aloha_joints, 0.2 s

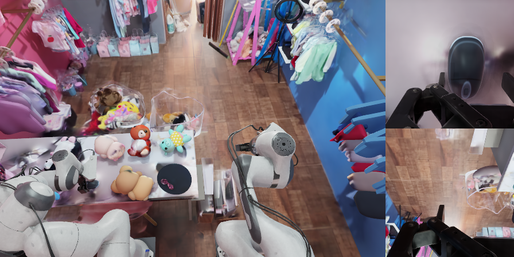R joints -4 -64 -8 -160 -4 126 -10, 345 -311 412, 48 0 -88, -1 100 0, 88. L joints -87 -29 130 -138 49 149 -96, 374 541 33, -1 1 -100, -99 -13 1, 77. Camera -136 -31 1270, 57 -3 -82, -6 -100 0
[-1.512, -0.505, 2.271, -2.412, 0.859, 2.603, -1.679, 0.88, -0.066, -1.112, -0.131, -2.792, -0.065, 2.192, -0.168, 1.00]

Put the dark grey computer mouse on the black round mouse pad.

[-1.551, -0.560, 2.317, -2.385, 0.900, 2.626, -1.710, 0.87, -0.066, -1.112, -0.131, -2.792, -0.065, 2.192, -0.168, 1.00]
